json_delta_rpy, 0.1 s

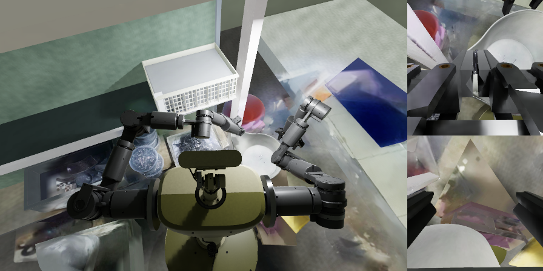R 394 -429 280, -6 -2 -100, -69 -73 6, 78. L 406 -168 417, 26 -55 -80, -84 -53 9, 4. Camera -185 8 1387, 50 1 -86, -1 -100 -2

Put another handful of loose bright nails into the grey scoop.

{"left": {"position": {"x": -2.6, "y": -5.4, "z": -13.7}, "rotation": {"roll": -0.1, "pitch": -1.0, "yaw": -2.5}, "grip": 0.00}}
